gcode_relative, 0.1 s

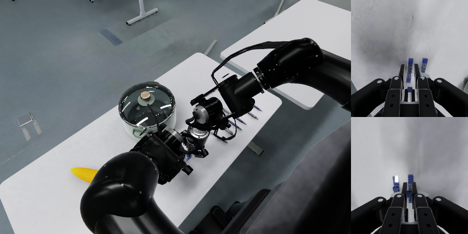R 349 -12 45, 1 14 -99, -100 1 -1, 10. L 343 50 40, 2 -20 -98, 99 10 0, 19. Camera 166 219 725, 43 -36 -83, -64 -77 0

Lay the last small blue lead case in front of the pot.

T1 G91 G1 X0.0 Y2.4 Z0.4 A0.0 B-0.2 C0.1 S0.0
T2 G91 G1 X-2.8 Y15.0 Z3.6 A-0.7 B-0.3 C6.4 S29.5
